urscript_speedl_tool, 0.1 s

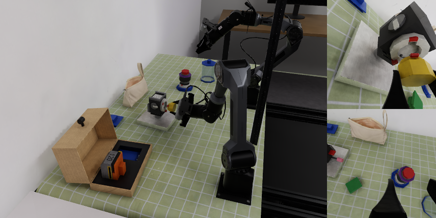R 173 484 1374, -67 71 19, 18 -9 98, 53. L 46 657 1096, -72 24 65, 27 -76 59, 40. Camera 745, 0 52 86, 100 0 0

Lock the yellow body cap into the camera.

speedl(in_tool([0.000, 0.000, 0.000, 0.00, 0.00, 0.00]), a=5) # right
rq_move(117) # right
speedl(in_tool([0.009, 0.001, 0.024, 0.00, 0.00, 0.00]), a=5) # left
rq_move(255) # left
